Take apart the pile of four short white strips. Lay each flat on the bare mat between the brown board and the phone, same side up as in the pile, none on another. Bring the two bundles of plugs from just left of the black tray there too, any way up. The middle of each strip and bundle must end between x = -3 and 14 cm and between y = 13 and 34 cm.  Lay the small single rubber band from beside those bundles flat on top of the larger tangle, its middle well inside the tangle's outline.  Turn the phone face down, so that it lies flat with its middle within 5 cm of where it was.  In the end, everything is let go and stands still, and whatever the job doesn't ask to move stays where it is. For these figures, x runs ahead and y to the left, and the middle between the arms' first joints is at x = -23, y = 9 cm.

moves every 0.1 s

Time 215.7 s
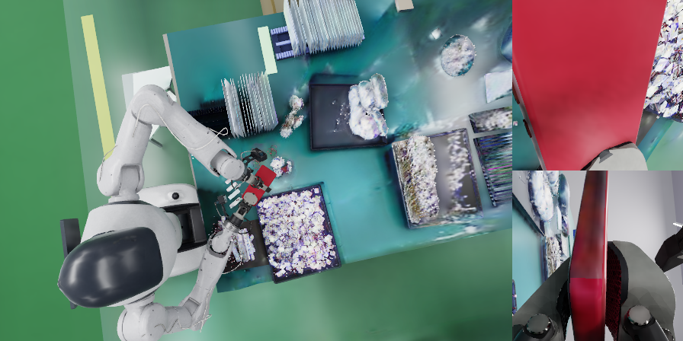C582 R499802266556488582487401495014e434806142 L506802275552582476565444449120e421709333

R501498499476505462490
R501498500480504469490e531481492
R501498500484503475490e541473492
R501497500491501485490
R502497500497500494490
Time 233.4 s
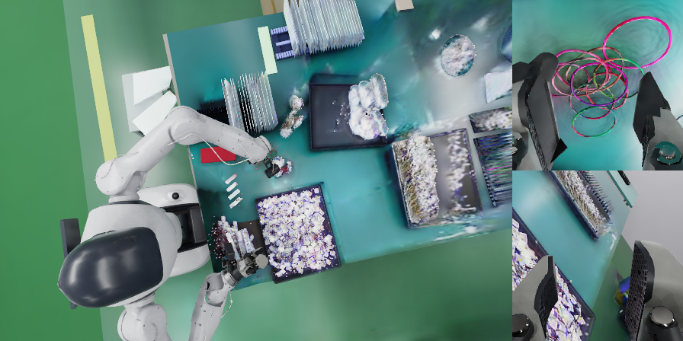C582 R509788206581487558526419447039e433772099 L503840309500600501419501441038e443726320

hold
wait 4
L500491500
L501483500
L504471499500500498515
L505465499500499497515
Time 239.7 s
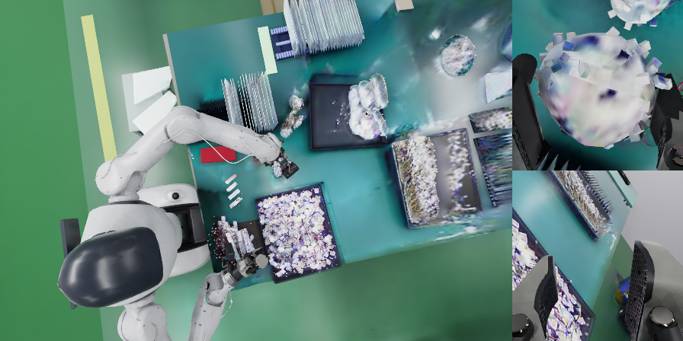C582 R509788206581487558526419447039e433772099 L524821304522597496425515436058e441723321

L480498492
L471498489
L467498488
L471498489500499501500
L473499486
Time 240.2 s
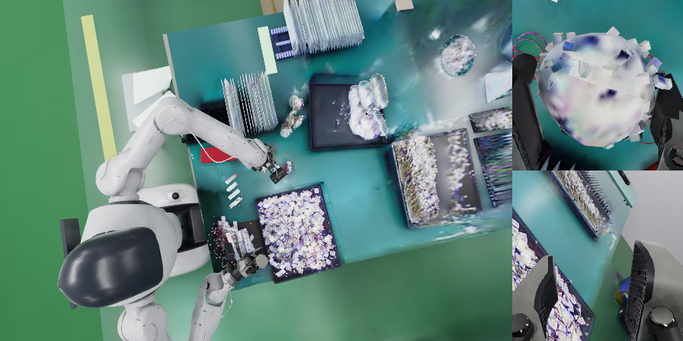C582 R509788206581487558526419447039e433772099 L512820299522598496425514435058e435718326

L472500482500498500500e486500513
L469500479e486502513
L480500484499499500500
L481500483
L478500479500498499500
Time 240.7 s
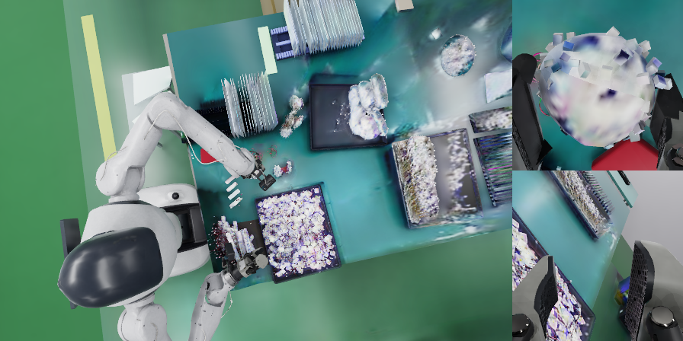C582 R509788206581487558526419447039e433772099 L499820290522597498428515432058e430717331

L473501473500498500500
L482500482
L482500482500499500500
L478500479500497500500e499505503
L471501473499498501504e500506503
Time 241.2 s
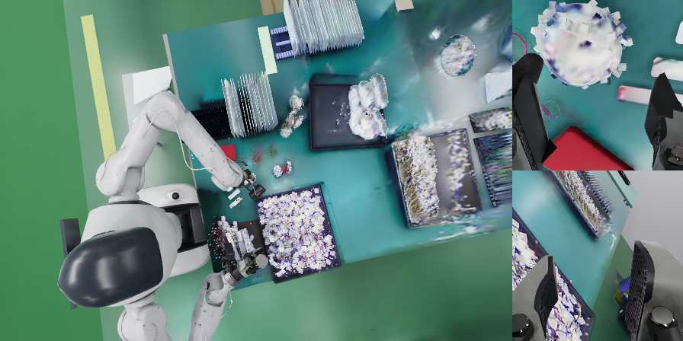C582 R509788206581487558526419447039e433772099 L487821280523597499432515429051e430717331

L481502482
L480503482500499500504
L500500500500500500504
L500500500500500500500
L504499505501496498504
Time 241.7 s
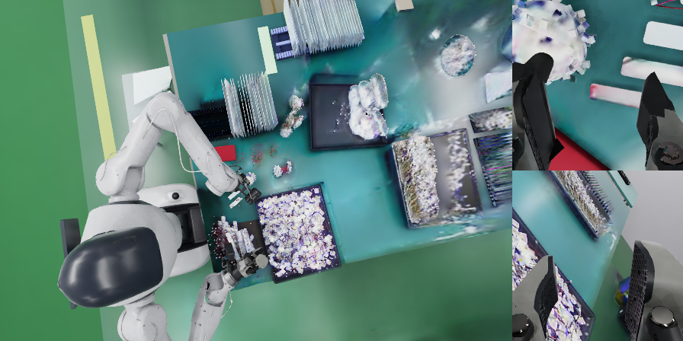C582 R509788206581487558526419447039e433772099 L483821277523597500434516427042e430718331

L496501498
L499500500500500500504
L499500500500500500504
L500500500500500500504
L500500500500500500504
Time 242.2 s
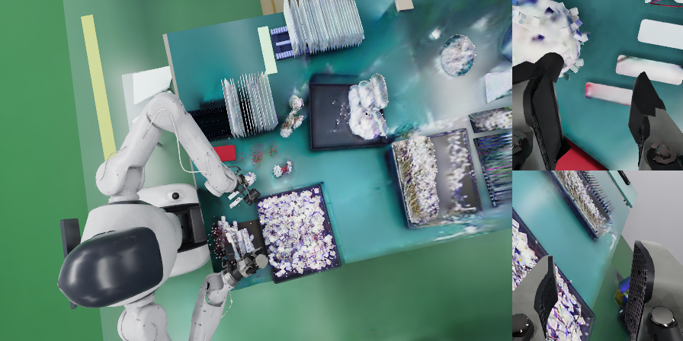C582 R509788206581487558526419447039e433772099 L483821276523597500434515427032e430718331

L500500500500500500504
L500500500500500500504
L500500500500500500504
L500500500500500500504
L500500500500500500504
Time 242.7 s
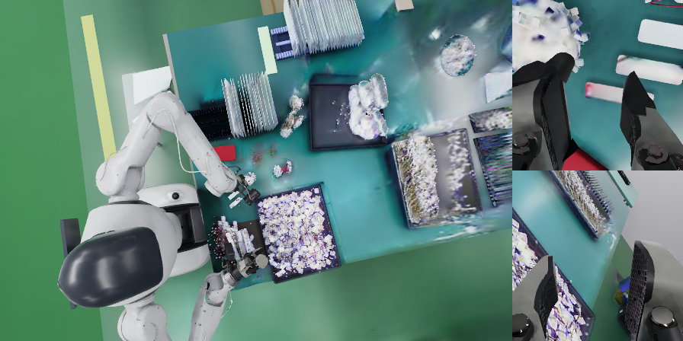C582 R509788206581487558526419447039e433772099 L483821276523597500434515427022e430718331

L500500500500500500504
L500500500500500500504
L500500500500500500504
L500500500500500500504
L500500500500500500504
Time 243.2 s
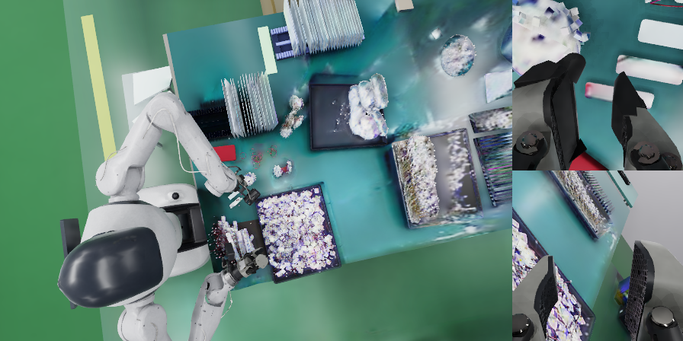C582 R509788206581487558526419447039e433772099 L483821276523597500434515427013e430718331

L500500500500500500504
L500500500500500500504
L500500500500500500504
L500500500500500500504
L500500500500500500504
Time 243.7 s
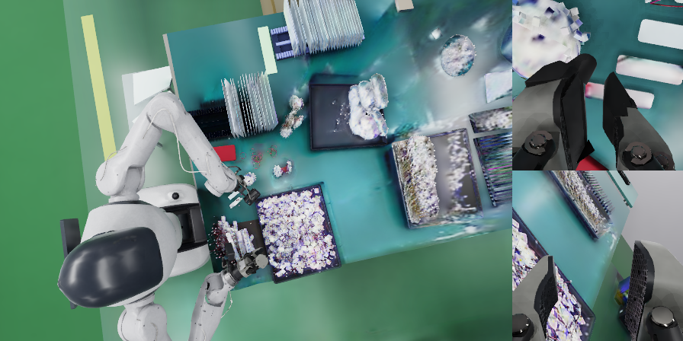C582 R509788206581487558526419447039e433772099 L483821276523597500434515427003e430718331

L500500500500500500504
L500500500500500500504
hold
hold
L503500503500500500540
L505500507500500500540
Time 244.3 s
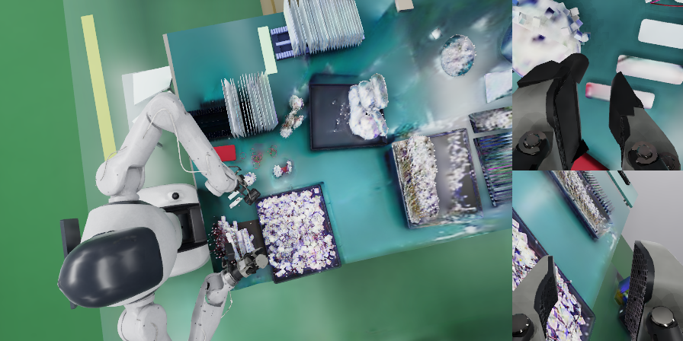C582 R509788206581487558526419447039e433772099 L483821277523597499433515427021e430718331

L508501511500499500540
L510502513501499500540
L511502513501500499540
L509502513500500500533
L507502511500500500517
